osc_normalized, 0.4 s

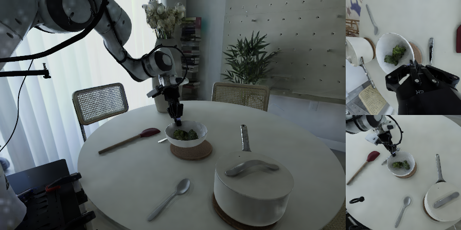R 659 93 98, -7 -44 -90, 12 89 -45, 9. Camera 173 -576 487, 52 76 -39, 82 -57 -1

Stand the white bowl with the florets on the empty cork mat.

[0.039, 0.007, -0.110, 0.006, -0.002, 0.001, 1.00]
